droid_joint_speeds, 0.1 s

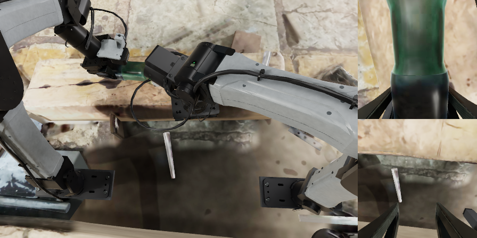R joints 59 106 85 -66 5 51, 195 -11 249, 10 -1 -99, 14 -99 2, 49. L joints -2 116 79 -57 24 97, 349 230 184, -7 -40 -91, -99 14 1, 58. Camera 14 9 787, 28 3 -96, 4 -100 -2

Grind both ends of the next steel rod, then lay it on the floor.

[-0.43, -0.07, -0.05, -0.03, -0.06, -0.46, 0.49, 0.00, 0.00, 0.00, 0.00, 0.00, 0.00, 0.83]
